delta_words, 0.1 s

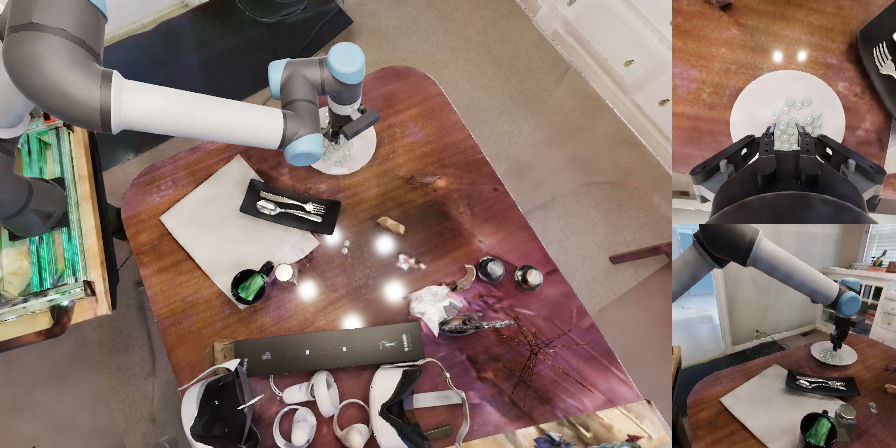R 19 880 495, -1 100 0, -81 -1 -58, 30. Camera 948, 0 96 27, 100 0 0

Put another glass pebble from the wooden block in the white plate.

R up 3 tipaway 0
